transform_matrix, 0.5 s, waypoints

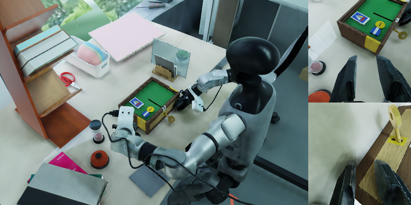R 273 -38 21, 40 64 -66, 37 55 75, 26. L 313 215 150, 40 -72 -57, -87 -49 1, 26. Camera -129 679 1012, 38 -52 -76, -81 -59 0
right matrix: -0.839 0.369 0.399 0.273 0.543 0.548 0.636 -0.038 0.016 0.751 -0.660 0.021; gripper: 0.026
left matrix: 0.285 -0.872 0.397 0.313 -0.495 -0.489 -0.718 0.215 0.821 0.008 -0.572 0.150; gripper: 0.026

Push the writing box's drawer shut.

right matrix: -0.832 0.361 0.421 0.258 0.555 0.536 0.637 -0.033 0.004 0.763 -0.646 0.033
left matrix: 0.449 -0.806 0.386 0.314 -0.540 -0.589 -0.601 0.229 0.712 0.061 -0.700 0.154; gripper: 0.070
